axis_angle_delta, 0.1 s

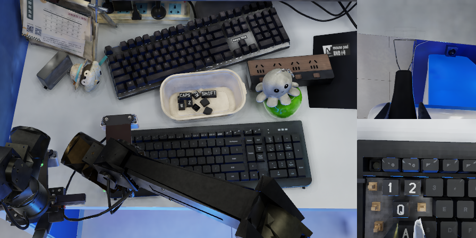R 306 134 35, 43 0 -90, 5 -100 2, 15. L 185 274 83, -6 0 -100, 7 -100 -1, 24. Camera 4 4 878, 43 3 -90, 0 -100 -3

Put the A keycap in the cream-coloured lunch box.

right position: 0.0 0.0 0.0; gripper: 0.9
left position: 0.0 0.0 0.0; gripper: 0.0
